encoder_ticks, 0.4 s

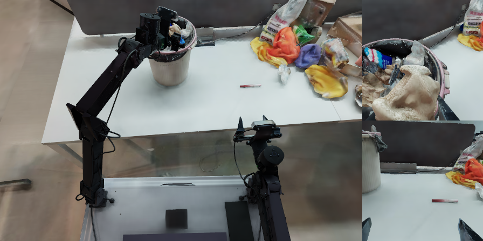R joints -2 1 0 3 -4 1, 249 -296 173, 100 5 0, 5 -100 0, 88. L joints -32 120 130 -33 -3 0, 532 4 335, 80 -43 -42, -47 -88 0, 45. Camera -139 -16 867, 49 -1 -87, -2 -100 0
2022,2059,2049,2084,2000,2055,88,1689,3413,3530,1667,2017,2050,45

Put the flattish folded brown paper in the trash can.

2022,2059,2049,2084,2000,2055,88,1755,3537,3626,1682,2041,2057,39
